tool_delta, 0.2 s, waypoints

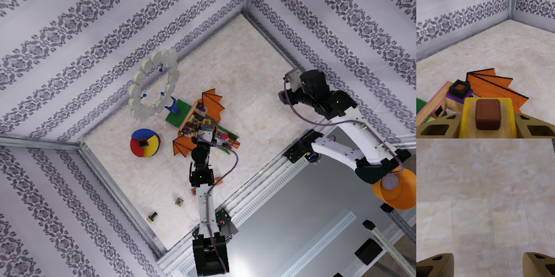R 335 769 296, -22 82 52, 84 -11 53, 48. L -14 765 146, 12 28 95, 99 0 -12, 31. Camera 950, -1 99 11, 100 1 0

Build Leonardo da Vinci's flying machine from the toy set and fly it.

R500500500 L487500502500496499469
